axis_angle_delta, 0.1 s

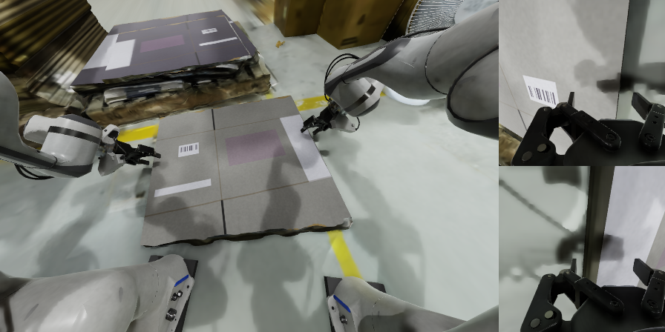R 681 -221 31, 2 46 -89, -28 86 43, 88. L 444 538 46, 26 -39 -88, -22 87 -45, 87. Camera 125 10 605, 49 9 -86, 10 -99 -5

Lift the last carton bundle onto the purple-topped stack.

right position: -0.2 0.1 0.1; rotation: 0.62 0.78 -0.05 0.2
left position: -0.1 0.0 -1.4; rotation: 0.81 0.54 0.23 0.9; gripper: 8.7
